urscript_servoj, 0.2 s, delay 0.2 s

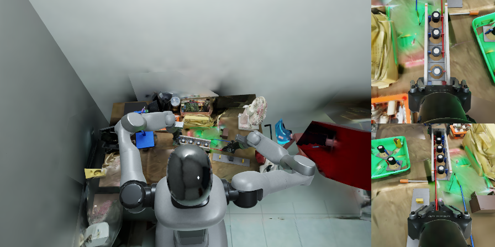R joints -28 26 -45 85 28 -6 -42, 405 -258 34, 15 56 -81, 96 -26 0, 8. L joints 161 77 -71 -63 -55 9 39, 503 32 26, -7 -25 -97, -97 26 0, 65. Camera -193 9 1502, 49 -1 -87, -6 -100 -2
servoj([-0.4902, 0.4497, -0.7815, 1.4781, 0.4887, -0.1031, -0.7385]) # right
rq_move(235) # right
servoj([2.8184, 1.3454, -1.2337, -1.1010, -0.9670, 0.1604, 0.6798]) # left
rq_move(92) # left

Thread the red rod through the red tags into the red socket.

servoj([-0.4821, 0.5187, -0.7740, 1.5044, 0.4788, -0.1848, -0.7074]) # right
rq_move(255) # right
servoj([2.8187, 1.3478, -1.2343, -1.1018, -0.9673, 0.1606, 0.6816]) # left
rq_move(195) # left
